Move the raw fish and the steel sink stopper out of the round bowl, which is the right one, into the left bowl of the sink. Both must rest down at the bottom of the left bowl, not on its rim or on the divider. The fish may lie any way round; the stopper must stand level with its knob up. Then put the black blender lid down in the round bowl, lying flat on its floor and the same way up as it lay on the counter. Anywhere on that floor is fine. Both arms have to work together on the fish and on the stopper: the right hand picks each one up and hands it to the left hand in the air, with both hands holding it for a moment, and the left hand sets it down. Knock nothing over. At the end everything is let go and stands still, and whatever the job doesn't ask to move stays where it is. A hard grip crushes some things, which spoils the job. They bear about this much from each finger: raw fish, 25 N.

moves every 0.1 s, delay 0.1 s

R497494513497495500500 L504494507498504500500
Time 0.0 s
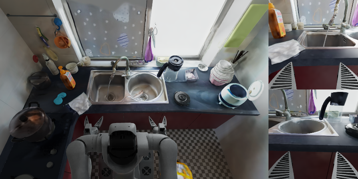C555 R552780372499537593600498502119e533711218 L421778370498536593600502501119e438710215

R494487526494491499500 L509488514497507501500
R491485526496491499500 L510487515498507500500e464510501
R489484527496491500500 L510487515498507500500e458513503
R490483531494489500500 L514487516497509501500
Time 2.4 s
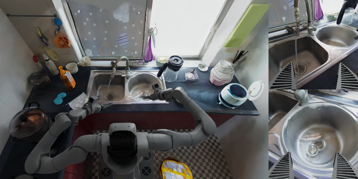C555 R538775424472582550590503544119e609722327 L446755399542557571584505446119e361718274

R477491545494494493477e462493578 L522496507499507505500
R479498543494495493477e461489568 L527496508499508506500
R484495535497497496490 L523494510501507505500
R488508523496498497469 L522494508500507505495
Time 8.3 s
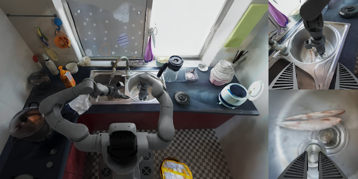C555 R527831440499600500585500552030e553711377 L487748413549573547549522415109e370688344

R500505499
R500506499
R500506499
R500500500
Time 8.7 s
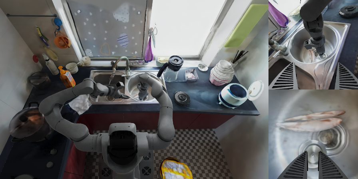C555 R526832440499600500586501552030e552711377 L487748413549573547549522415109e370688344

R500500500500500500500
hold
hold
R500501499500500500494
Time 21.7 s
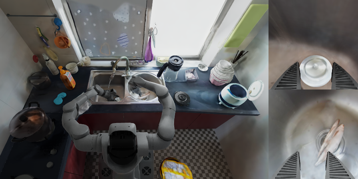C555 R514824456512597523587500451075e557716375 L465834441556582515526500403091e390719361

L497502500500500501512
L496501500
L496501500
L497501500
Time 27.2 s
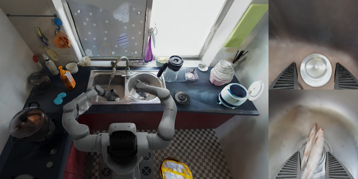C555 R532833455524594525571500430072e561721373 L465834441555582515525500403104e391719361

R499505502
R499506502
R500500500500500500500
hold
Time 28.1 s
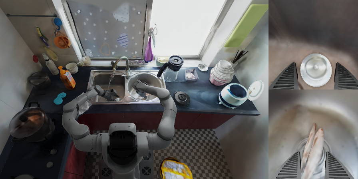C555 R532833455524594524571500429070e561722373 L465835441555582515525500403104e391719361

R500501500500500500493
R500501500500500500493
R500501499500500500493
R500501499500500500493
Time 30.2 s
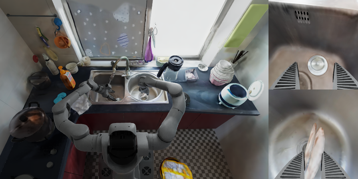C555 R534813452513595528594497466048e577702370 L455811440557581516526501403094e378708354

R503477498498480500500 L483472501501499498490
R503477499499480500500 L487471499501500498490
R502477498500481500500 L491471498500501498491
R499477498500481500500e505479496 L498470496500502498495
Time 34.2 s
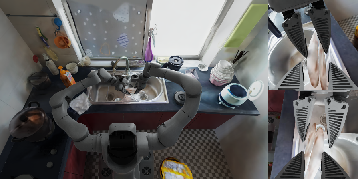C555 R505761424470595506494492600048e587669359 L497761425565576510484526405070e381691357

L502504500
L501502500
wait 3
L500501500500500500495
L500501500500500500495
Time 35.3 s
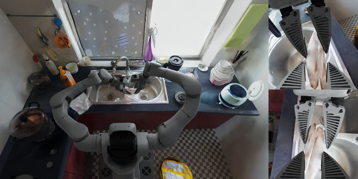C555 R505761424470595506494492600048e587669359 L498762425565576510485526405058e381691358

L500500500500500500493
L500500500500500500493
L500500500500500500493
L500500500500500500494
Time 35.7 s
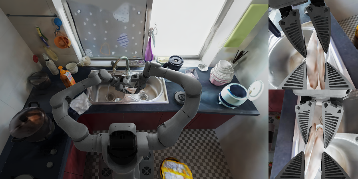C555 R505761424470595506494492600048e587669359 L498762425565576510484526405048e381691358

hold
hold
hold
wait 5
R500501499500500500523 L500500500500500500495
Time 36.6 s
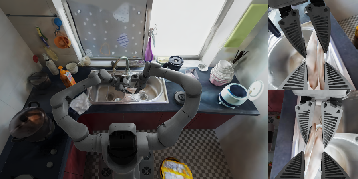C555 R505761424470595506494492600048e587669359 L498762425565576510484526405045e381691358

R500501499500500500523 L500500500500500500495
R500500500500501500514 L500500500500500500495
L500500500500500500506
hold
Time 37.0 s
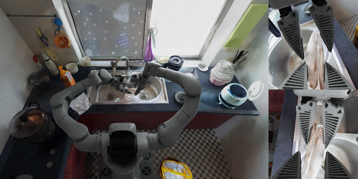C555 R505761423470595506494492600069e587669359 L498762425565576510484526405045e381691358

hold
hold
R501498500
R503497500
R507493500 L495500500499499500500
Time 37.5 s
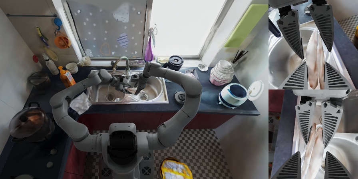C555 R505760424470595506495492600069e587669359 L498762425565576510484526405045e381692357

R510489499 L489500500498497499500
R517485499 L477501498496495499500
R523483499501501500500 L467502497495493499500
R525486499500504500496 L462502497494492498500
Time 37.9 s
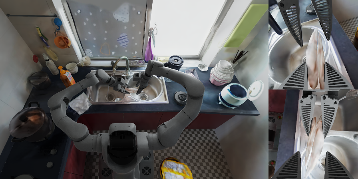C555 R509756423470595506496492600069e590667356 L492762425565575511489524403045e378692354

R525491499500505500500 L461503497494491498500
R525494499499506499500 L462503496494492498500
R527496498499507500493 L462503496494492499500
R531499498499508500495 L461502496494492498500
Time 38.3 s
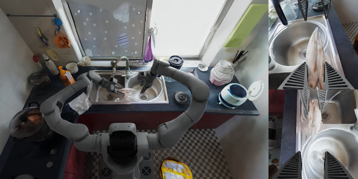C555 R519752422470595507503493600064e595667351 L477763424566574513501516401045e370691345

R532500497499509500500 L461501496494492498500e485505476
R520499499499506500500 L476501497496495499500e491506485
R521500499499506500495 L475510495495494499500
R530502497499509500495 L468508497494492499500
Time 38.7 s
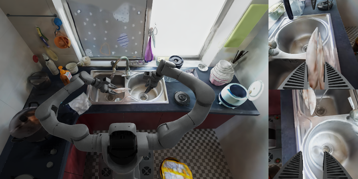C555 R528752422470595509513495599058e599669345 L465763423567573514510510401045e366692337

R533502497499510500493 L465504499494491499500
R534501497499510500493 L469508503495490499500
R536501496498511500493 L471514508496488499500
R531500497498510500495 L476514507496489499500
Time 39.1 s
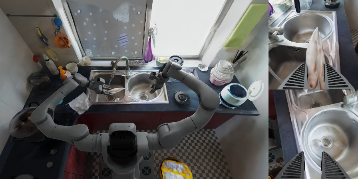C555 R541753420471595511527497596047e604672340 L453765423566573518522504403045e363692332

R532500498499510500493 L482520511496489500500
R536502498498511499493 L486526517497487501500
R531501498498509499495 L491524515497488501500
R530501498499508499500e506507490 L495525514497489502500e502515505
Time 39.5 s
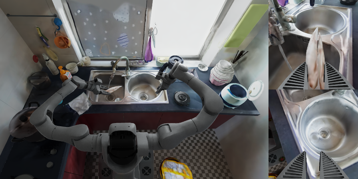C555 R554753420473596512540500592037e607674335 L446773430562574527538501408045e363693330

R533503497499509499500 L496529518498488502500e503518507
R532503497498510499500 L497538513496488501500
R532503497498509498500 L497534513496489502500
R533504497498509498500 L497532517497489502500
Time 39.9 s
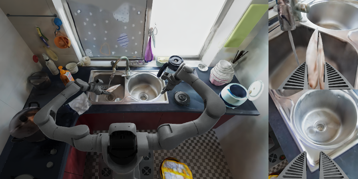C555 R566755419476596513551501586036e609677331 L444783438555576536553501415044e364699333

R532504497498509498500 L498531516497490502500
R532503497498509497500e500491493 L497533514497491503500
R533504497498509497500e500488493 L498533513496492503500
R532498501500508497500 L499534513496493503500e513523516
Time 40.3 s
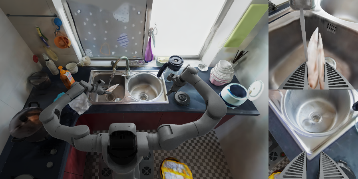C555 R579758417481598511562503579036e610677329 L442795446546579541565502424044e367704339

R531500500499508498500 L500534513496494502500e514524516
R532503498498509497500 L502540508495495502500
R533504496498509497500 L501539509496496503500
R534505496498509497500 L503535511497497502500
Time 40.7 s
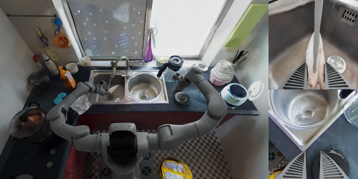C555 R591758417486598512570502571036e610675327 L441809452540582541571501430044e373712346

R533504496498509498500e499494500 L506535511498498501500
R531504496497509498500e498493501 L508531511499498501500
R520499501499505498500 L507520507
R515502499499504498500 L506516505
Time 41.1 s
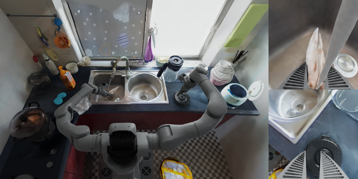C555 R603759416490599511578501562036e610674327 L441822457536584540574501432044e379718352

R516503497498504498500 L506516505
R517504497498504498500 L507516504
R515504497499503499500 L506513504
R512503497499503499500 L505510502
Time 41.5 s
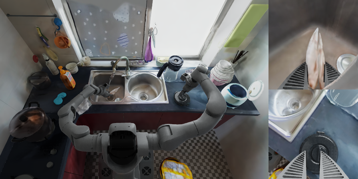C555 R608760415492599510581501558036e610674328 L443828459536584540574501433044e382720354

R510502498 L505508501
R508502498499502499500 L504507501
R507502498 L503506501
R507502498499502499500 L503505501
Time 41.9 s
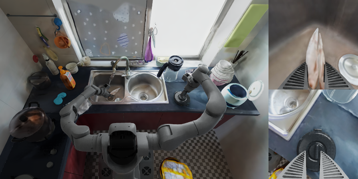C555 R611760415493599510583501556036e610674328 L444832460536584540574501433044e385722355

R507502498 L503505501
R507502498 L503505501
R506502498499501499500 L503504500
R505502498 L503502499500500500519
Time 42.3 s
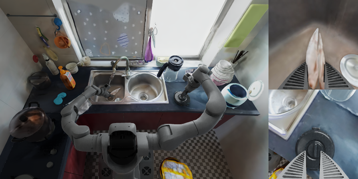C555 R613761415493599510584501554036e610674328 L444833461536584540574501433044e386723356

R503501499 L502501499500500500519
R503501499 L502500499499500500512
R502501499
R502501499 Le500504498
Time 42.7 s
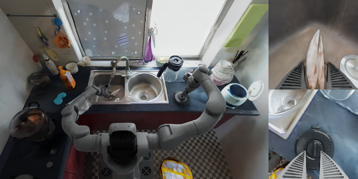C555 R613761415494599509584500554036e609674329 L445834461536584540574501433062e386723356

R502501499 Le499504498
L501504495
L500502498
L500498501
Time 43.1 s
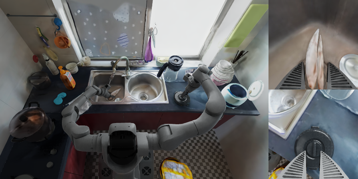C555 R614761415494599509584500554036e609674329 L445834460536585540574501432062e386724356

L500498501
hold
hold
hold
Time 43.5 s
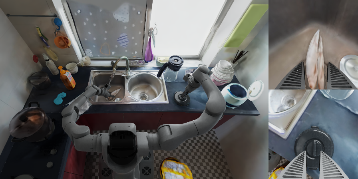C555 R614761415494599509584500554036e609674329 L445834460536585540574500433062e386724356

R500502500
R500504501
R500505502500501500500
R499504503
R498505502
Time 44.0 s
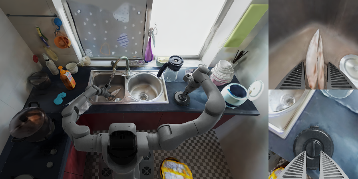C555 R614763415495599509584500554036e609675329 L445834460536585540574501433062e386724356

R498505502500502501500
R498505502
R498504501
R498504502
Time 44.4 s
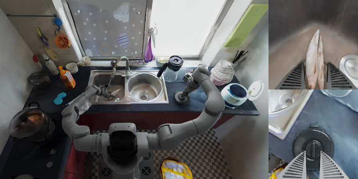C555 R615765415495600508585500552036e609675330 L445834460536585540574501433062e386724356

R498504503501501500500
R498505503
R496505501500501501500
R496505501
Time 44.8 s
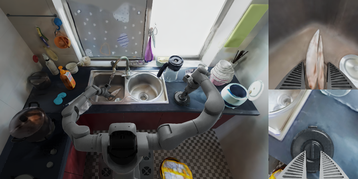C555 R615766416495599509586500551036e609676330 L445834460536585540574501433062e386724356

R498505502500502501500
R498505502
R499504501
R498504502
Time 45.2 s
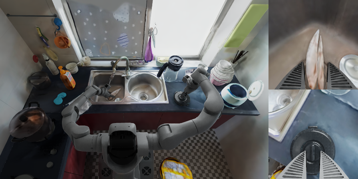C555 R614768416495599508587500550036e609677331 L445834460536585540574501433062e386724356

R498504503
R497503502
R497502502
R497502502
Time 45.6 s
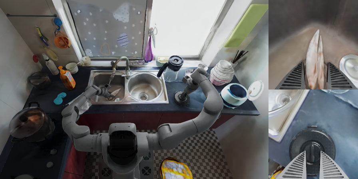C555 R615770416495600508587500550036e609678331 L445834460536585540574501433062e386724356

R497502502
R497502502
R497503502
R496503502
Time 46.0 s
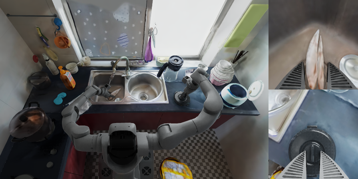C555 R615771416495600508587500550036e609678332 L445834460536585540574501433062e386724356

R496503502
R500500500
R500500500
R500499500
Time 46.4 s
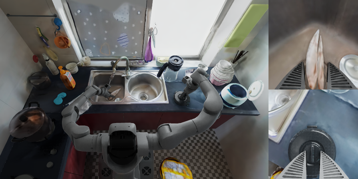C555 R615771417494599509587500550036e609679332 L445834460536585540574501433062e386724356

hold
R499500501
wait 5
R500501501500500499491
R500501501500500499491
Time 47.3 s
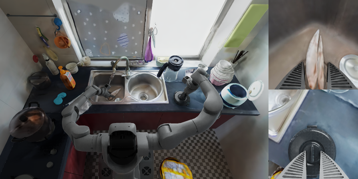C555 R615771417494599509587500550034e609679331 L445834460536585540574501433062e386724356

R499501499500500500483
R499501499500500500483
R500500499500500500487
R500499500500500500492
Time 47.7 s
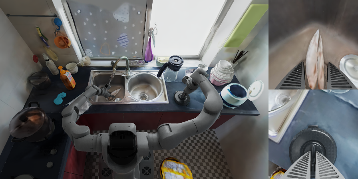C555 R615771417495599509587500550010e609679332 L445834460536585540574501433062e386724356

R500499500500500500495
R492485502500500500495 L498492499
R484471504 L496484497
R474471510502500501491 L494480497
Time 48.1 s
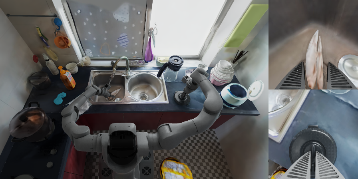C555 R613768417495600508587500550009e609677332 L445832460536585539574500432062e386723356

R469478512503500501491 L493480498
R477488508 L495485499
R476494508501500501491 L495486500
R470497511502500501491 L496485499
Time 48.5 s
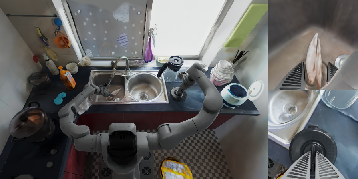C555 R602760421493599512587500550009e607673334 L444826458536585539574500432062e382721354

R466498511502500501491e494491509 L495484499501500499500
R480501504e495488505 L496490500
R482496509502500500491 L496490498
R472494514503500501491 L498486496
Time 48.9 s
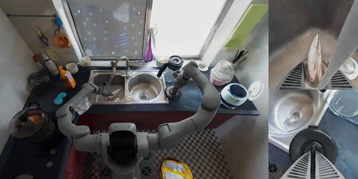C555 R591760424491599514587501549009e605671338 L442821457537584540573500432062e380719352

R467498512502500501491 L496485496
R481502505 L496490498
R480501505500500500491e493488506 L496489498501500500500
R471498509502500501491e490484508 L496485496
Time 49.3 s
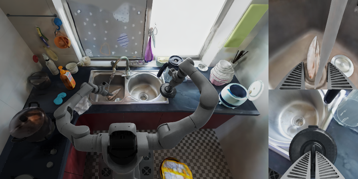C555 R580759428490598516587501549009e603671341 L442817455537584540573500432062e377717350

R467492518504499500491 L496484494501500499500
R480495511 L496491496e494500493
R479498509502500500491 L496492495
R472498512502500501491e489487507 L497491491500501500500
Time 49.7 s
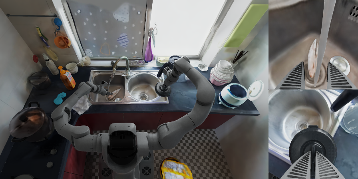C555 R570758432489598519587500549009e599666344 L441811454538583541573500432062e375716347

R466497514502499501491e486483509 L497487492
R480494512503499500491 L497492495
R479496511503500500491 L497491495
R471498513502500501491 L496487494501500499500
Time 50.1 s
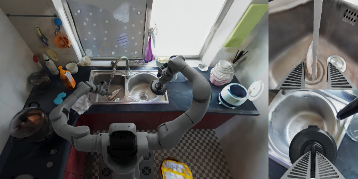C555 R559757435487597521587501549009e595662348 L441807451539583541572500431062e372714345

R465499515502499501491e483489512 L496485493
R468506516e482491514 L496485492501501499500
R470509519502500500491 L496485492
R472510518 L496486492
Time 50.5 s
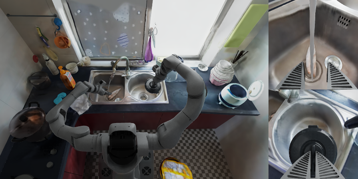C555 R546758441486596523587501549009e589660353 L440801449540582542571501430062e370712341

R474515517 L496486492
R474520518 L495486492501500499500
R474523518 L494485492
R475523517 L494487492
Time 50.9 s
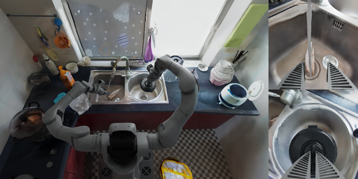C555 R536764448486596524587501549009e581663360 L439795445541581542571500429062e367709338

R476524517499500499491 L495487491501499499500
R476525518 L494488490
R484517510 L494495493
R487520507498499500491 L494493493501499500500
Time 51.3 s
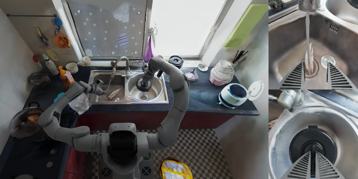C555 R528773454487596524587500549009e572668368 L438790442542580543571500430062e364706333

R486526510 L494488490502499499500
R487528508498499499491 L494489490
R493531504497499498491 L494489490501499499500e495498485
R498535501497500498491 L494486490e495497483
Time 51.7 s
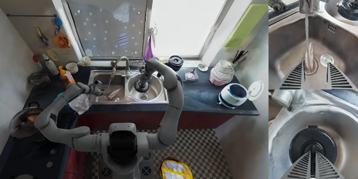C555 R523783458487597521587501549009e566675373 L436784439542579545572501431062e362703328

R500534498497500498491 L494497484499499499500
R505533497496500498491 L494494487
R508534495496499498491 L494490491501498499500
R511537492496500497491 L495488491
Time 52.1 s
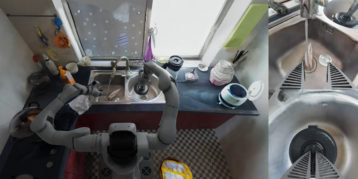C555 R524796457490598517587501549009e561684376 L434781434543578546573500431062e361701322

R506524495e498520503 L496493494e498500489
R506524496498499499491e497521502 L495491494501499499500e498499488
R511531493496500499491 L496497485
R510531493496500498491 L495496486500499499500
